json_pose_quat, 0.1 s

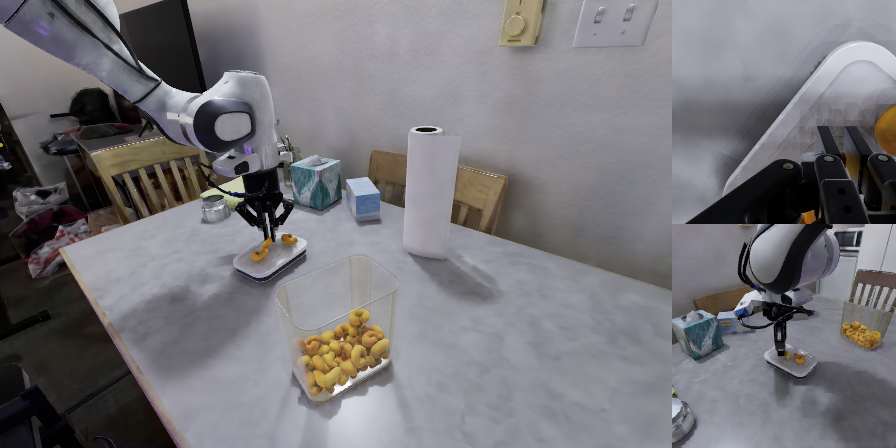R 658 153 59, -1 0 -100, 69 -73 -1, 12. Camera 289 -425 440, 63 61 -48, 68 -73 -5
{"arm": {"position": [0.658, 0.153, 0.059], "rotation": [0.002, -0.929, -0.369, 0.003], "gripper": 0.012}}

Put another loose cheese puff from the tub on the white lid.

{"arm": {"position": [0.660, 0.154, 0.059], "rotation": [0.002, -0.929, -0.369, 0.002], "gripper": 0.011}}
